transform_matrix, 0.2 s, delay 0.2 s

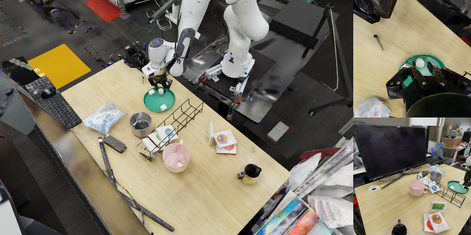R 388 -242 33, -3 0 -100, -42 91 1, 45. Camera 1074 466 1150, -44 -37 -82, -65 76 0
matrix: -0.908 -0.417 -0.025 0.388 -0.418 0.909 0.000 -0.242 0.023 0.011 -1.000 0.033; gripper: 0.045

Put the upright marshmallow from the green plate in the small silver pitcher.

matrix: -0.905 -0.424 -0.003 0.390 -0.424 0.905 -0.001 -0.247 0.003 0.000 -1.000 0.029; gripper: 0.024
